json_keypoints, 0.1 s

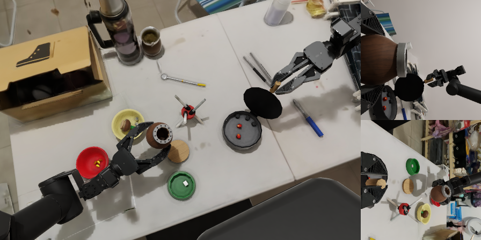R 375 -298 219, -20 86 -46, 98 19 -7, 17. L 363 53 160, 34 -94 4, -89 -33 -30, 80. Camera 166 63 862, 30 -10 -95, -32 -95 0
{"right": {"points": [398.7, -401.7, 274.9, 356.5, -301.7, 220.6, 393.2, -294.6, 218.0]}, "left": {"points": [321.8, 166.3, 155.4, 318.0, 36.8, 145.0, 407.0, 70.1, 174.9]}}

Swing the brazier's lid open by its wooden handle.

{"right": {"points": [399.2, -401.1, 279.2, 358.0, -301.1, 224.4, 391.8, -294.4, 222.0]}, "left": {"points": [321.9, 166.3, 155.5, 336.4, 43.8, 151.2, 388.6, 63.2, 168.8]}}
